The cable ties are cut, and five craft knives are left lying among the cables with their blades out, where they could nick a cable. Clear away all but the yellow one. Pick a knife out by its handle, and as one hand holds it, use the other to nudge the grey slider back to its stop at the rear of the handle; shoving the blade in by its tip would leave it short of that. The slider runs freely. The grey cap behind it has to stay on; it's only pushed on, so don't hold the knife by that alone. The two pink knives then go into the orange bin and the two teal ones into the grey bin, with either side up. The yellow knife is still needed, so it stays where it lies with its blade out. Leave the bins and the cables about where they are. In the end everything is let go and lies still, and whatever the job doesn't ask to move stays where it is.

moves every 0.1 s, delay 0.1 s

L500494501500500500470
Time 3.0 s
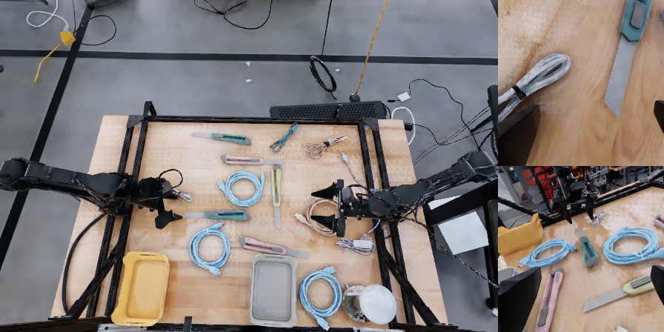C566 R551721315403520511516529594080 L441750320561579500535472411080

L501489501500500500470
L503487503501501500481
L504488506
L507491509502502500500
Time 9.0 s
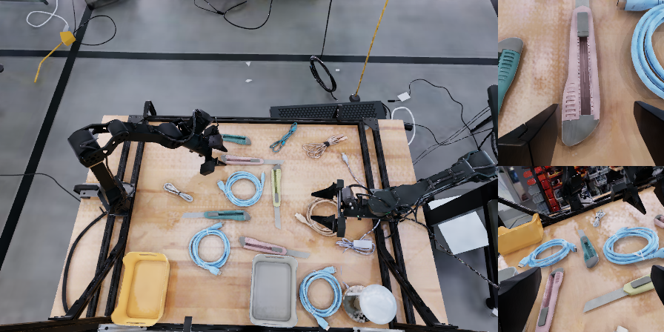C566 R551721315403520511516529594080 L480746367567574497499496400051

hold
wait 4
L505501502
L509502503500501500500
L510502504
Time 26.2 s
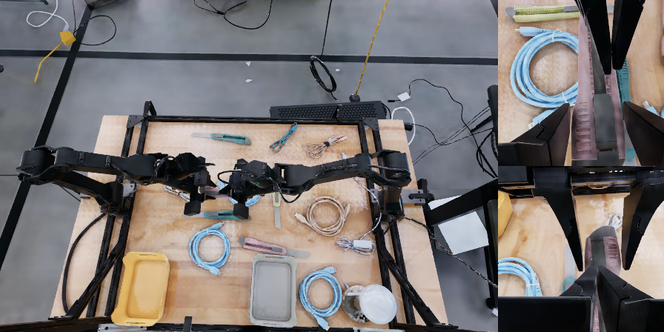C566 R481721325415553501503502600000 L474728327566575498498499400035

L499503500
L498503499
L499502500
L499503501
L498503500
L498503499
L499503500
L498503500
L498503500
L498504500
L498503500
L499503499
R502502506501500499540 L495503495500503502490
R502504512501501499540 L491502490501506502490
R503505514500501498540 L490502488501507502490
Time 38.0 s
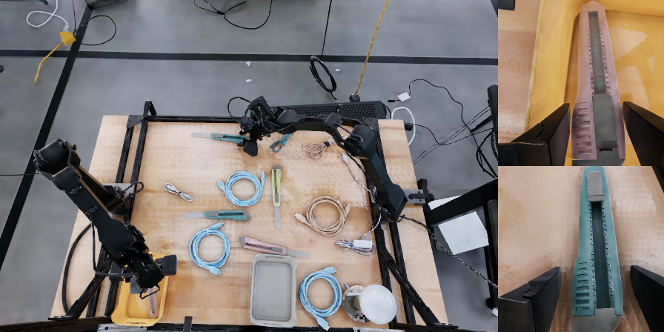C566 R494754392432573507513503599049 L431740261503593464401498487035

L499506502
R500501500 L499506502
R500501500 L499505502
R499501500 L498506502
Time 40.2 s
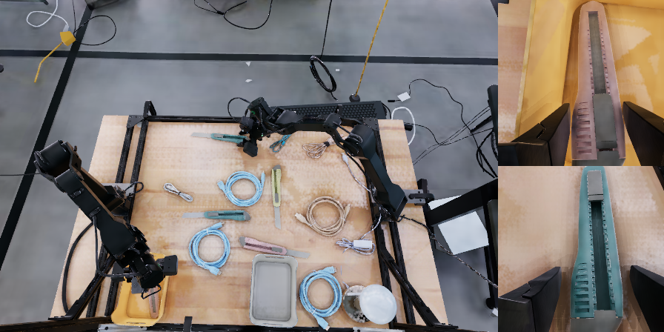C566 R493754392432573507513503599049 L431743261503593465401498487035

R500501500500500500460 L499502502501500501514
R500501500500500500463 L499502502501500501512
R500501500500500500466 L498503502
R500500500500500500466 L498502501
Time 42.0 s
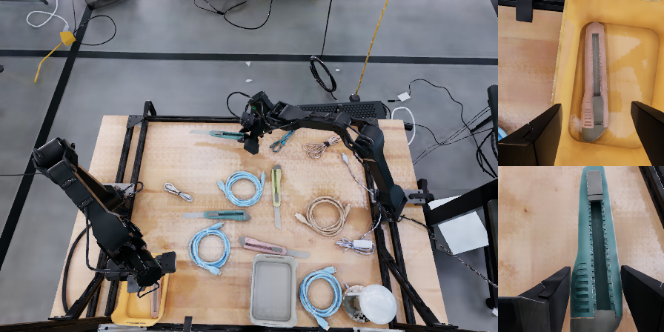C566 R494742388432573506513503599035 L433729261503594465401498486047

R500495500 L501498503
R499497501 L500499502
R499497502 L500500502
R499497501 L501500502
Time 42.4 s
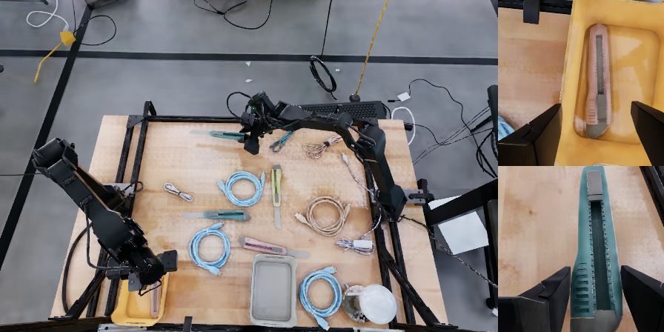C566 R494741387432573506513503599035 L434727262503594465401498486047

R499497501 L501500503
R499497501 L500500502
R499497501 L500500502
R499497502 L500501502
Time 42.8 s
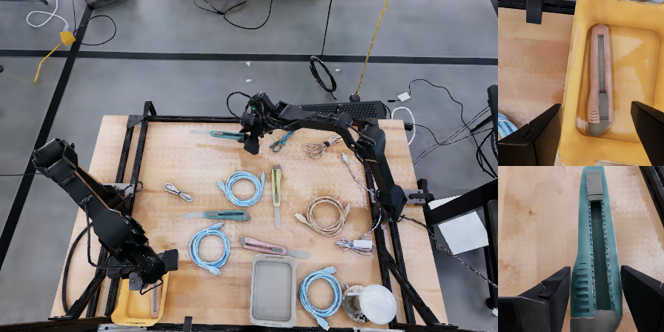C566 R494741387432573507513503599035 L435726262503594465401498486047

R499497501 L499502501
R500498501 L499503501
L499502501
R500498501 L499502502
R499498500 L499503501
R499498500 L499503501
L498503502
L498503502
L499502501
L499502501
L499502501
L498503502
L499503502
R501500495 L504503505500496499500
R502499489 L509501508498491497500
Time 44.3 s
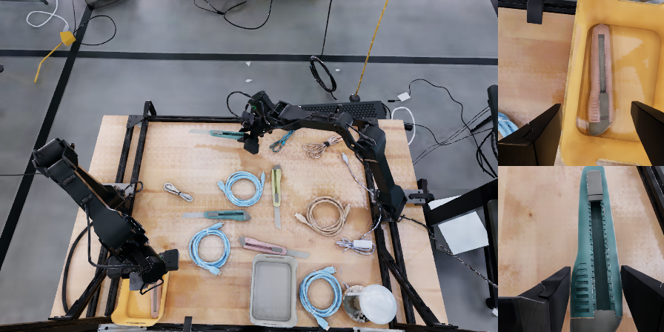C566 R494740387432573507513503599035 L436726262503594465401498486047

R503499485 L512501510497489497500
R503499485500499499490 L512501509497489497500
R503498486 L511501509497490497500
R502497486 L511501509497490496500
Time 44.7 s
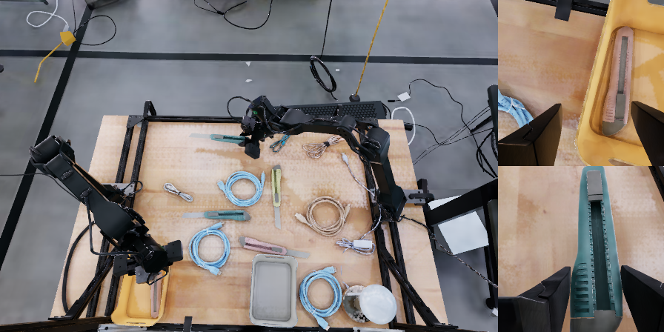C566 R495739382432573507513503599035 L440725266513591461404502472047

R503499485 L511501510497489497500
R503498486 L511501510497489497500
R502499486 L512501510497489497500
R502499485500499500490 L511502509497489497500
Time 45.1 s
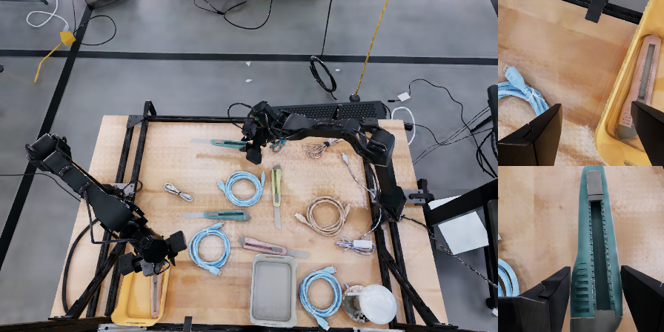C566 R496739376432573506512503599035 L445724269525588460409506458047

R503499485 L511502509497489497500
R503499485 L511501509497489497500
R503499486 L512501510497489497500
R503498485 L512501510497489496500
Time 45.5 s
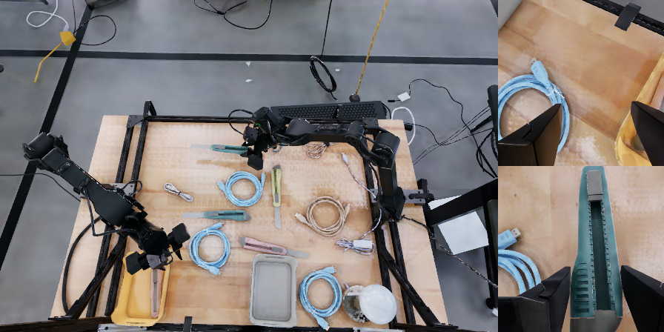C566 R497738371432573506511503599035 L449724272536584460417509445047

R503499485 L512501510497490497500
R502499485 L511501509497490497500
R503499486500499500490 L512502510498489497500
R502498486 L511502509497489497500
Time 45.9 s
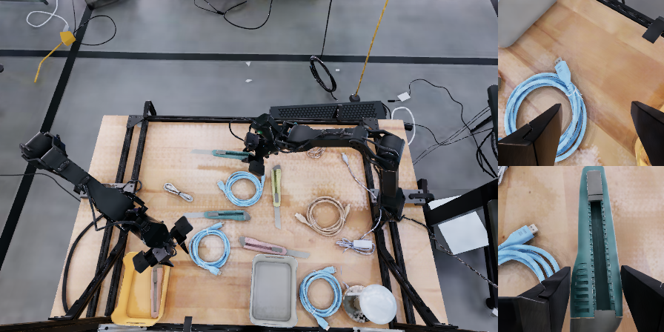C566 R498737365432573506511502599035 L454724276546580462426510433047

R503499486 L511502510497489497500
R503498486 L511502509497489497500
R503498486 L511502509497489497500
R502499485 L512501510497489497500
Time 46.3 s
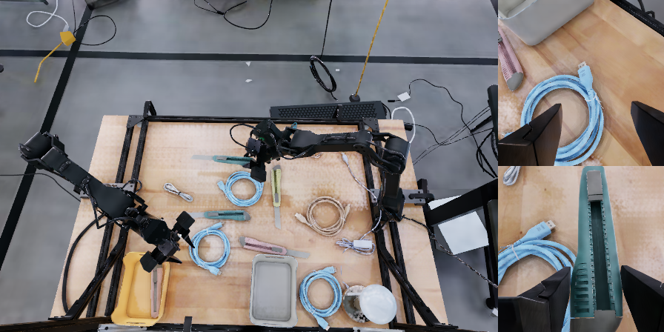C566 R499736359432573505510502599035 L459723279556575466438511422047

R503499486 L511502510497489497500
R503498486500499500490 L511501509497490497500
R503499486 L511502510497489497500
R503499486 L512502510497489497500
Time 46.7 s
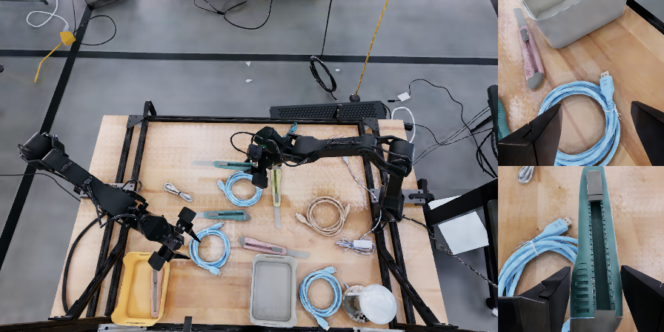C566 R500736353432573505509502600035 L463723282565570471451511413047

R503499485 L511503510497489497500
R503499485 L511502510497490497500
R502498486 L511502510497489497500
R502498486 L511502510497489497500
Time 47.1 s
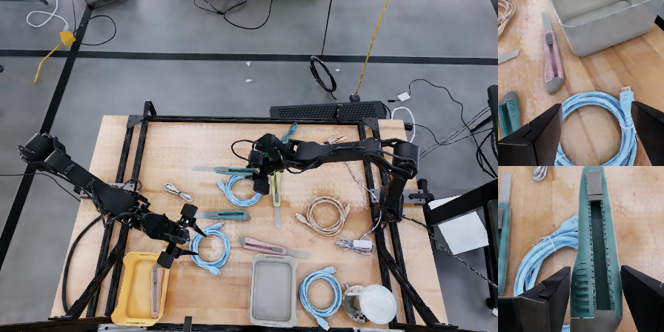C566 R501735348432573505509502600035 L468722285573565479465509407047

R503498486500499500490 L511502509497489497500
R503499486 L511503509497490497500
R503499486 L512502510497489497500
R503499485 L511502509497489497500
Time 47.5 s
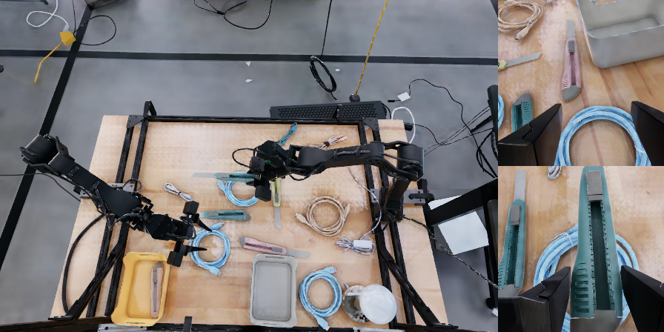C566 R502734342432573504508502600035 L473722289580559487480506402047

R503498485 L511502510497489497500
R503499486 L512501510497489497500
R503499486 L507503507498493499500
R503499486 L504503504499496500500
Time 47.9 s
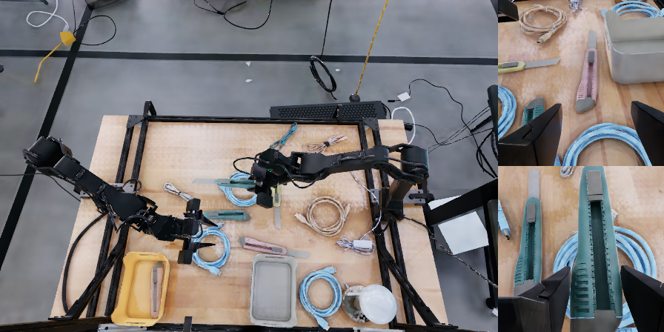C566 R503733336432573505508501600035 L477721292584554497494502400047

R503499485500499500490 L501503502
R503499486 L500503501
R503499485 L499504502
R503499485 L499504501
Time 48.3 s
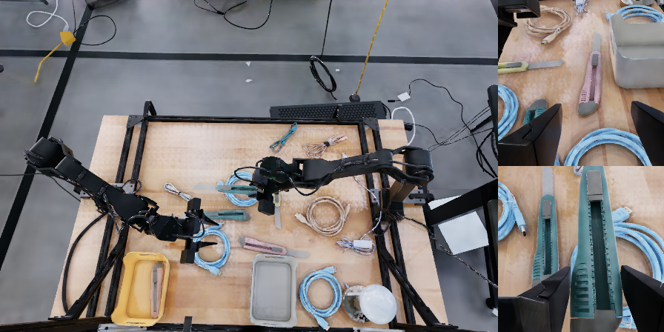C566 R504733331432573504507501600035 L478721292584554498496501400047

R503499486 L499504501
R503499486 L499503500
R503499485500499500490 L499504501
R503499486 L499503501
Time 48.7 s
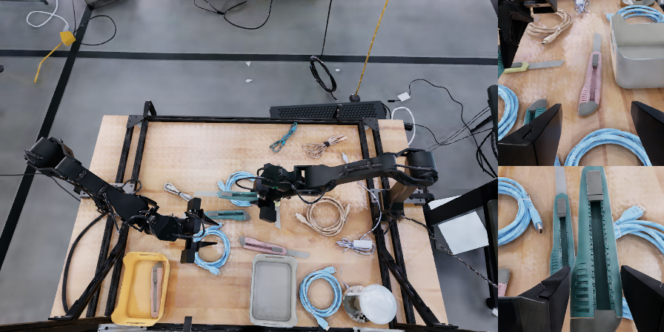C566 R505732325432573504507501600035 L478721292584554498497501400047

R503499487 L498504501
R502498486 L499504501
R503499485 L499504501
R503499485 L499503501
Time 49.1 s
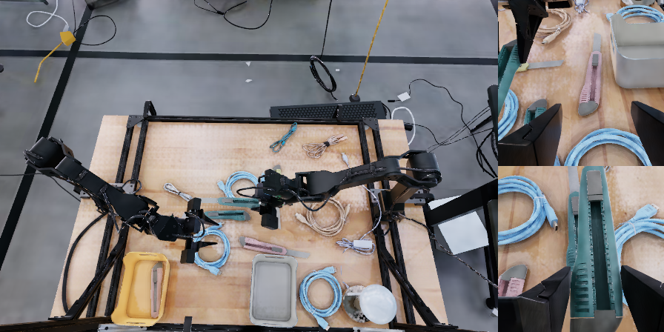C566 R506731319431573504506501600035 L478721292584554498497501400047

R503499486501499500490 L499504501
R503499486 L499504501
R504499486 L499503501
R503499487 L499503500
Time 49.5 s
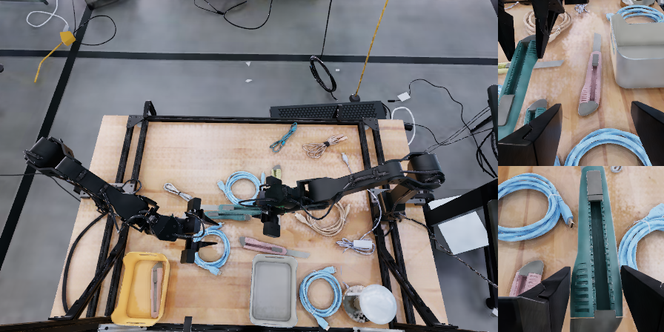C566 R507731313431573504505500600035 L478721292584554498497501400047

R503499487 L499503500
R503499486 L499504501
R503499486 L499504502
R502499485500499500490 L498504501
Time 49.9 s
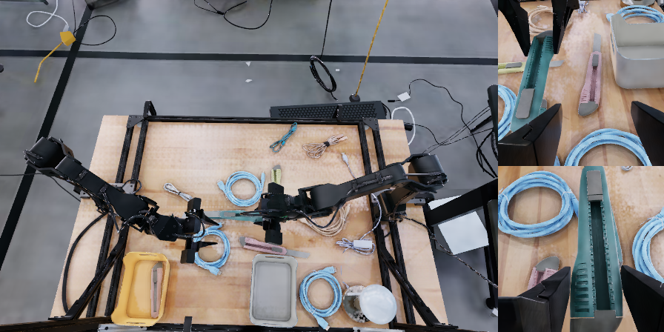C566 R509730308431573504505500600035 L478721292584554498497501400047

R502498486 L499503500
R502497486 L499504501
R503498487 L499503502
R502498489 L499504501
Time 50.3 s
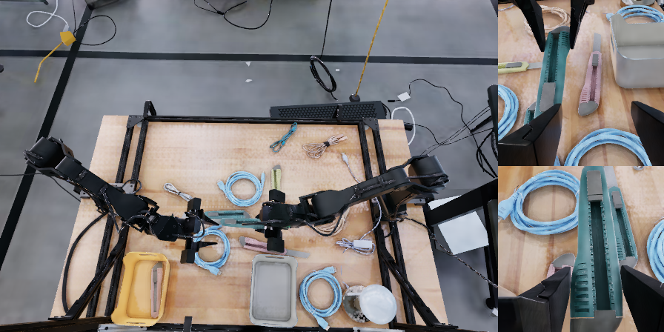C566 R510730302431573503504499600035 L478721292584554498497501400047

R501498491 L499504500
R501498492 L499503500
R502500492 L499503501
R501499492 L499504501
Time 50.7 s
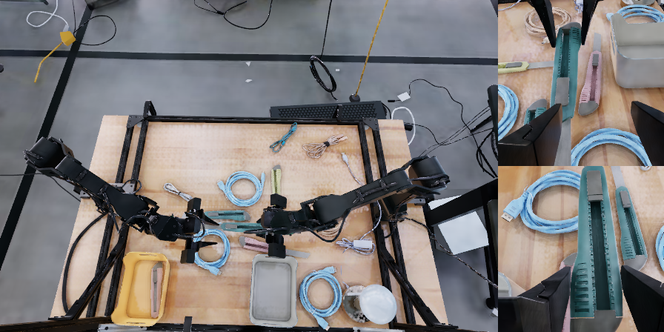C566 R510729299431572504504499600035 L478721292584554498497501400047

R501499492 L499503501
R501499494 L499503500
R501500495500499500490 L499503500
R501500495 L499504501
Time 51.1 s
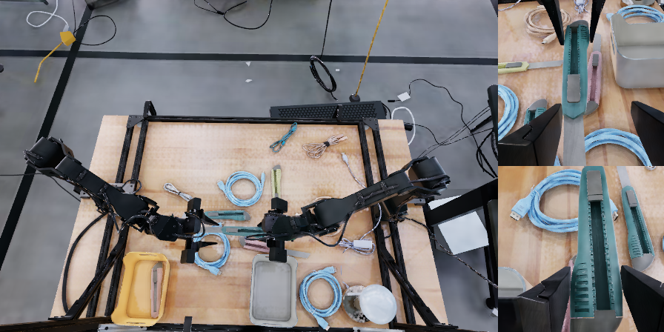C566 R511729296431572503504499600035 L478721292584554498497501400047

R501500495 L498504501
R501500495 L499503501
R501500497 L499504500
R500500497 L499504501
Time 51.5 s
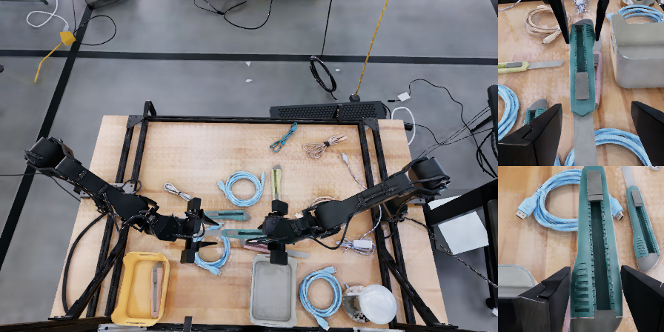C566 R511728294431572503503499600035 L478721292584554498497501400047

R501500496 L499503501
R500500497 L499504501
R501500497 L499504501
R500500497 L499503500
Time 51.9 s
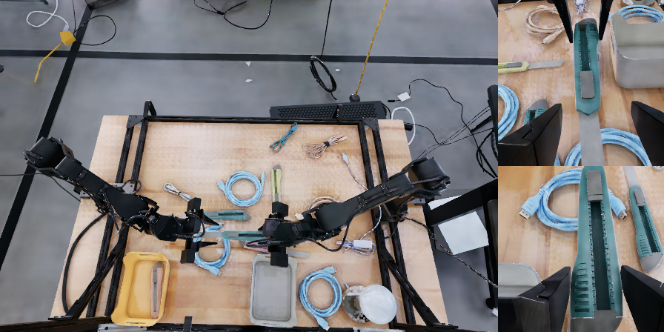C566 R511728293431572503503499600035 L478721292584554498497501400047

R501500497 L499504501
R501499497 L499503502
R500500497 L499504502
R500500497 L498505501
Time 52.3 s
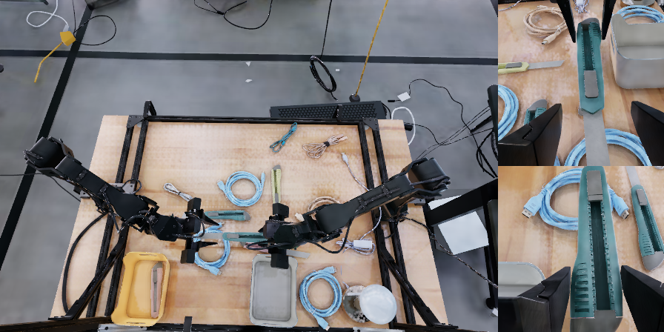C566 R512728292431572503503499600035 L478721292584554498497501400047

R501500497 L498503500
L499504500
L499503501
L499503501
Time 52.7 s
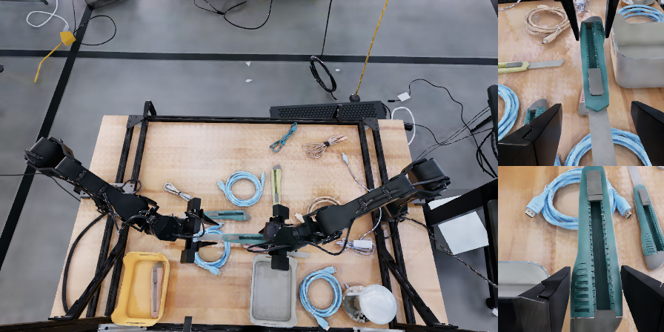C566 R512728291431572503503499600035 L478721292584554498497501400047

L499504501
L499504501
L499504501
L499503501
L499504501
L499503501
L499504501
L499504500
L499503501
L499503501
L499502501
L499502501
L499502501
L499502501
L499502500
L499503501
L499502501
hold
L500502501
L499502500
hold
L500502500
L500502500
L499502501
L499502501
L499502501
hold
L500502501
L503504499501500500460
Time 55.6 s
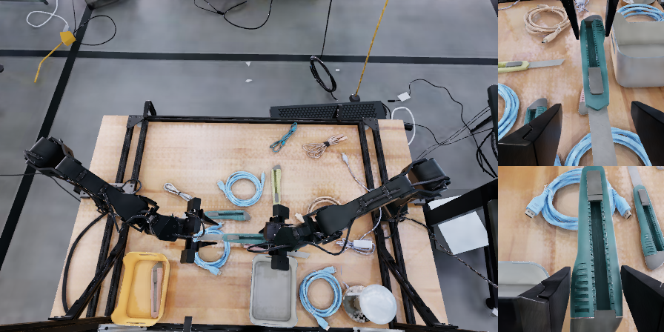C566 R512728291431572503503499600035 L478722292584554498497502400047

L506507498501500500460
L507508499501499500465
L507507499501499500485
L508507499
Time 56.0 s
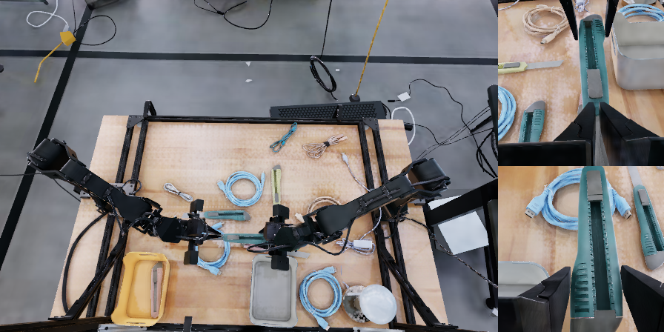C566 R512728291431572503503499600035 L480723292585553499497502400000

L508507499
L507508499
L506509499
L506509500
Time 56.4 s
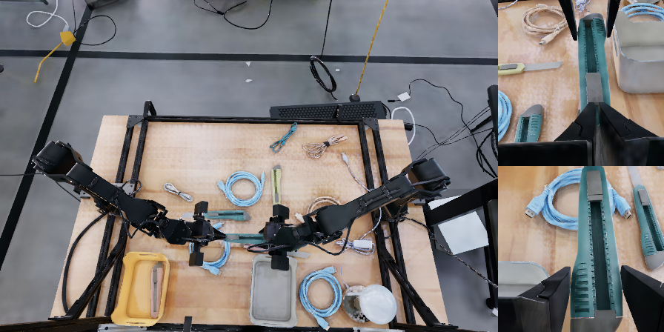C566 R512728291431572503503499600035 L484726291585553499498502400000

L506508500
L508505500
L510503500
L513502500
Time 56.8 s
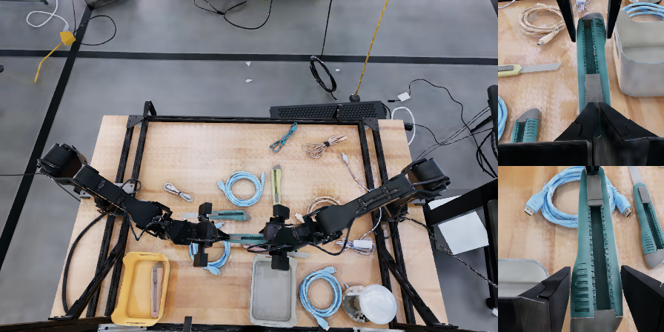C566 R512729291432573503503499600035 L487727291585553499498502400000

L514503500
L514503500
L514503500
L514503500
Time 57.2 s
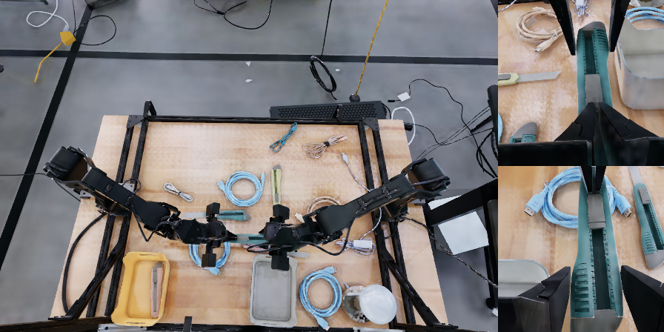C566 R512729291431573503503499600035 L493727291585553499498502400000

L514502500
L514502500
L513503500
L513503500
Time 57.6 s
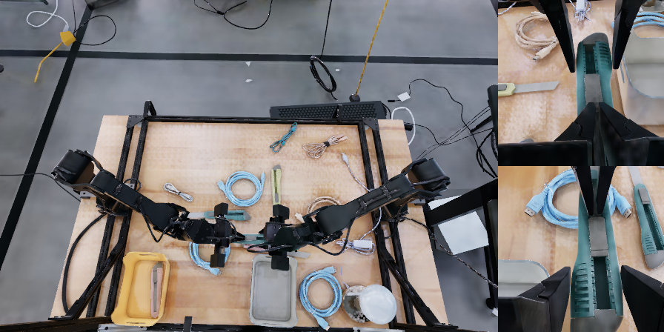C566 R512728291431573503503499600035 L499727291585553499498502400000

L513503500
L513504500
L513504500
L512504500
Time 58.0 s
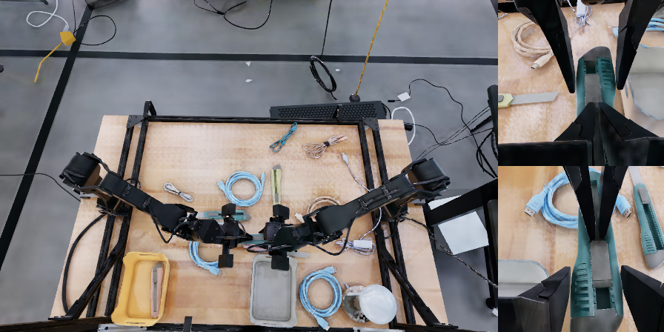C566 R512728291431573503503499600035 L504727291585553499498502400000

L510505500
L508505500
L504504501
R498499501 L502503501
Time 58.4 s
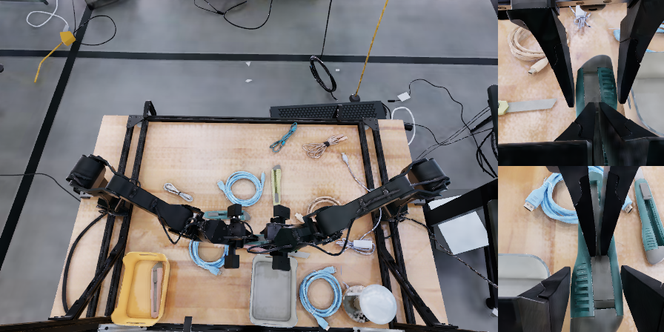C566 R513729291433574503503498600035 L508727290585553499498502400000

R498498500 L499501501
L496500501
L493497501
L491494501
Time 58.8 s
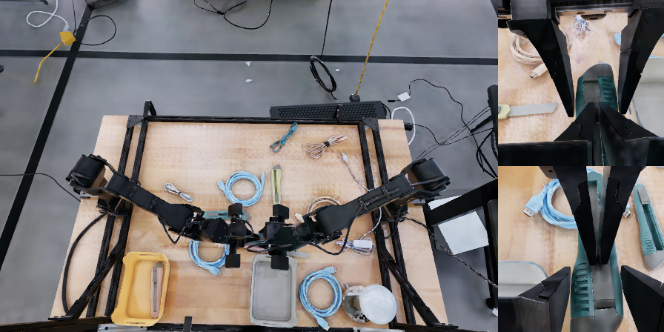C566 R512728291431572503504499600035 L508726291585553499498502400000

L491492500
L491491500
L490493501
L493497500
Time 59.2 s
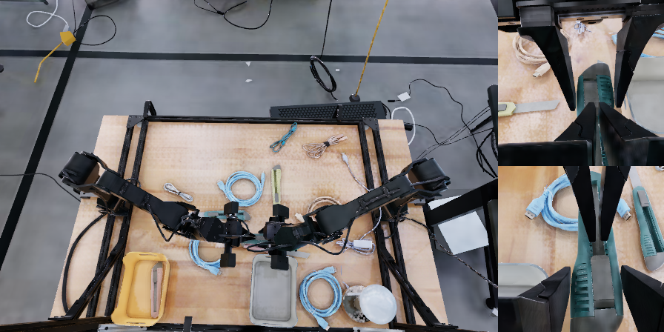C566 R511728291431572503504499600035 L505722290584554499497502400000

L496501500
L499503500
L499502501
L499502501
L499503500
L499503500
L499502500
L499502501
L499502501
L499503500
L499503500
L499503500
L499502501
L499503501
R502499495500492499490 L494503501501500501540
R505498489501484498490 L488501500501500501540
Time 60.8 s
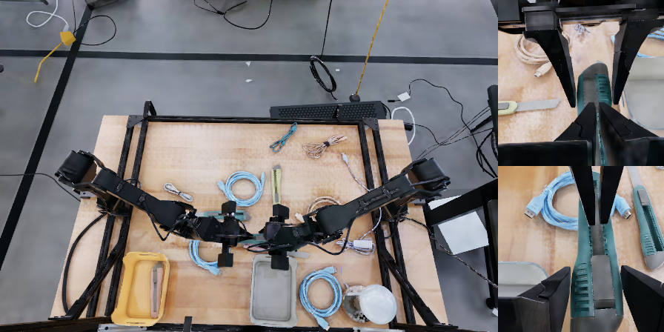C566 R512728291431572502503499600035 L504721290584554499497502400004

R506497486501479498490 L484503501500501501540
R506496486501479499490 L484504501500501502521
R506497487501480498490 L486509502501501503508
R506497487501480498490 L488511502501501504500
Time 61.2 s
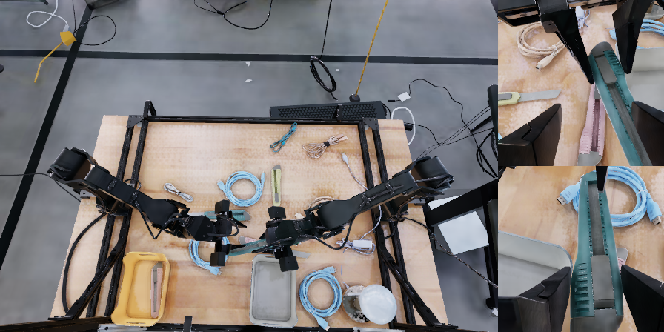C566 R514727286435574485476499597035 L498721291584555498496502400048

R506496487501480499490 L492515502501502505500
R506495488501481499490 L496516501500503505500
R507495487501480499490 L500516502500503505500
R507496486501480499490 L502517502501503506500
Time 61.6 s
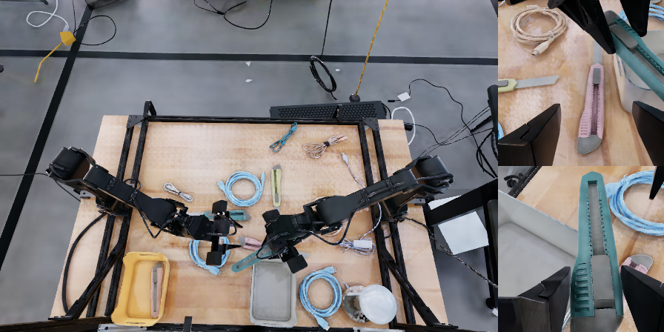C566 R516726281444576468450499587035 L496726291581559496494502400049

R506497487501480499490 L504516502501503506500
R506496487501480498490 L504516501501503505500
R504498492501488499490 L502511501501501503500
R504498493500489499490 L502510501500501503500
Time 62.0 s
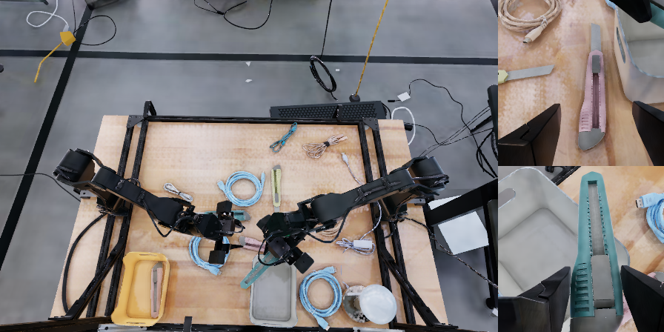C566 R518725276456578455429500571035 L497731292576564493490502401049

R504497492500487499490 L503512501500502504500
R503497492500488499490 L503511501501502504500
R503498493501489500490 L502509502501501503500
R504498493501489499490 L502510501501501503500
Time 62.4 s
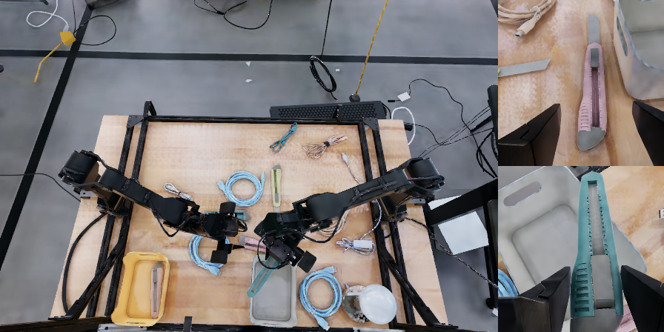C566 R519724273464578449419502559035 L498734292574567492488501401049

R504497492501487499490 L503511501500501503500
R503498495500492499490 L502507501
R502499496500493500490 L501507501501501503500
R502498495500492500490 L501508502501501503500
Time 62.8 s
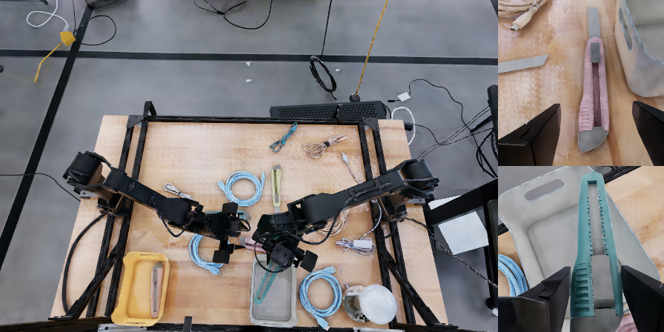C566 R520723270473579445412503547035 L499737292572569491487501401049

R503498494500491500490 L501509500500502503500
R503498495501492500490 L501507500
R502499496501493499490 L501506500501501502500
R502499496500494499490 L501506501
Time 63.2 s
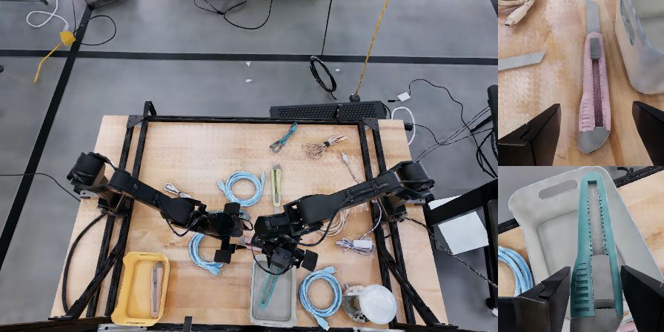C566 R521723268480579443407503537035 L500739293570571490485500401049

R502499496500494500490 L501506501500501502500
R501499497500495500490 L500507501
R501499497500495499490 L500505501
R502499497500495499490 L500506501501500502500
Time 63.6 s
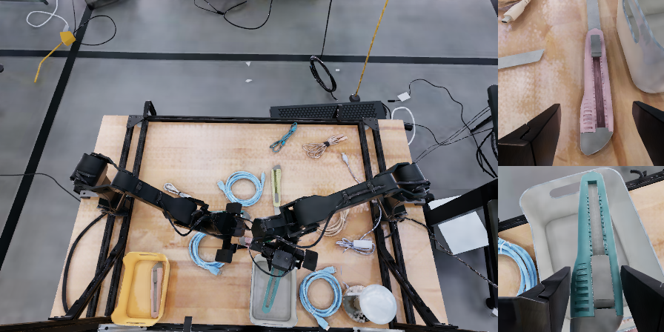C566 R522722267485580441405504530035 L501740293569572489484500401049

R501499497500495500490 L500506501
R501499498500496500490 L500505501
R501499497500496500490 L500505501501501502500
R501499497500497500490 L500505501
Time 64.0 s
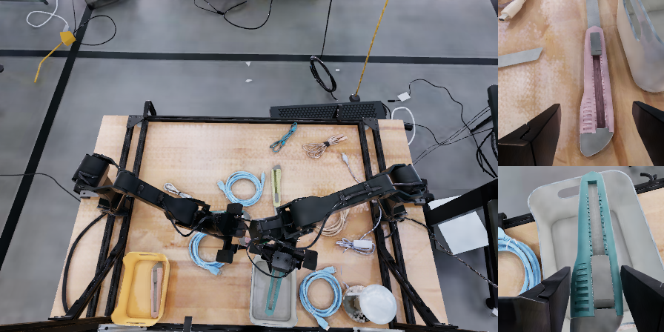C566 R522722266489580440403505524035 L501741293568573489484500401049

R501499498501497500490 L500505501
L500505500
R500499499500498500490 L500505500500501502500
R500499499500498500490 L500506501
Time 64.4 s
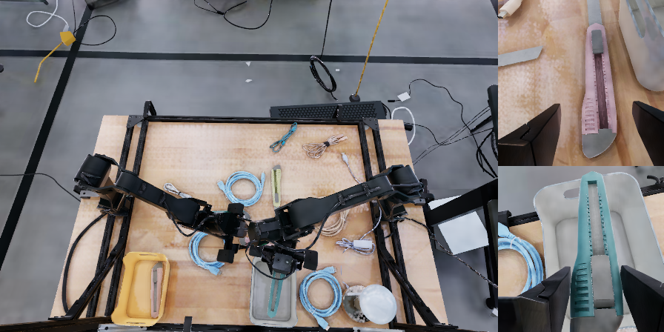C566 R523722265492580441402505520035 L502742293567574489483501401049

L500504501
L499503500
L499502500
L499503500
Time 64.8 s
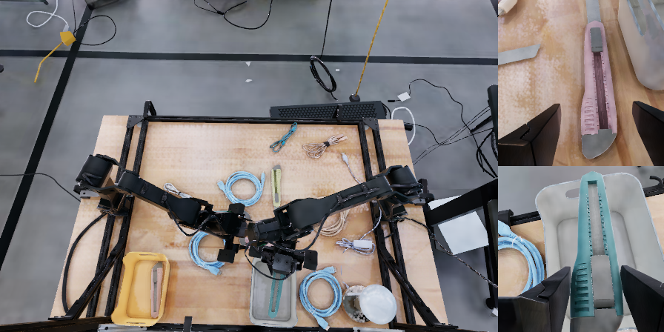C566 R523722265493580440402505519035 L502743293566574488482500402049

L499502501
L499503500
L499502500
L499502500
hold
L499502501
hold
L499501501
hold
L499502501
L499502500
hold
L499502501
L499501501
L499502500
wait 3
R501506499502496500490 L501504498
R503512499505492500490 L502507497
R503514499506490501490 L503508496
R502514499506490500490 L503507497
